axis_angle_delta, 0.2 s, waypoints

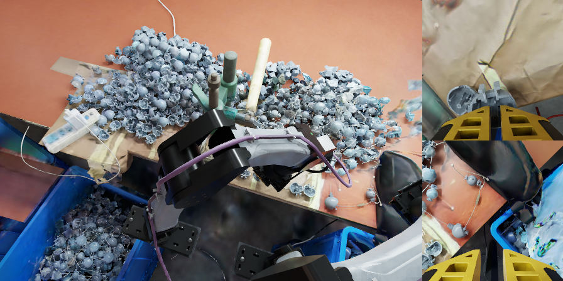R 180 -358 208, 29 -29 -91, -71 -71 0, 13. L 229 -67 52, 10 22 -97, -50 -84 -23, 4. Camera -35 1 702, 44 14 -88, 31 -95 0

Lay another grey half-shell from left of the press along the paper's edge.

right position: 0.0 0.0 0.0; rotation: 0.17 0.61 0.78 0.1; gripper: 1.3
left position: 0.4 0.4 -0.1; rotation: 0.67 -0.70 0.23 2.2; gripper: 0.0
